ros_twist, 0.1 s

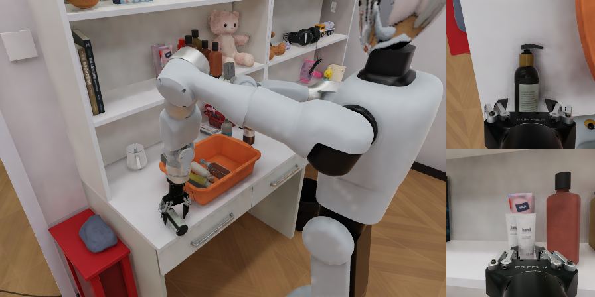R 786 -132 397, 100 9 -2, 9 -100 -4, 31. L 494 251 22, 4 13 -99, -26 -96 -14, 74. Camera -159 778 835, 54 -66 -53, -78 -63 0

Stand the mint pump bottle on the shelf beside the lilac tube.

right_twist: {linear: {x: 0.000, y: 0.000, z: 0.000}, angular: {x: 0.00, y: 0.00, z: 0.00}}
right_gripper: {position: 0.007}
left_twist: {linear: {x: 0.004, y: -0.003, z: 0.006}, angular: {x: 0.00, y: 0.00, z: 0.00}}
left_gripper: {position: 0.033}
